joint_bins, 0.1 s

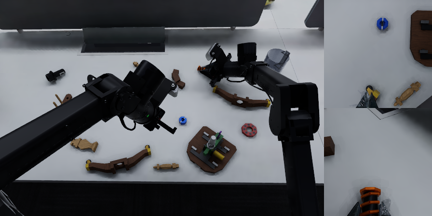R joints 4 151 121 -12 -46 -35, 629 -152 12, 46 73 -50, 84 -54 0, 20. L joints -42 99 89 -54 -2 0, 324 35 157, 32 -25 -91, -63 -77 -1, 0. Camera 4 4 707, 54 2 -84, -1 -100 -3

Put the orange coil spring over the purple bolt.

128 124 129 122 128 131 0 128 128 128 127 127 128 0
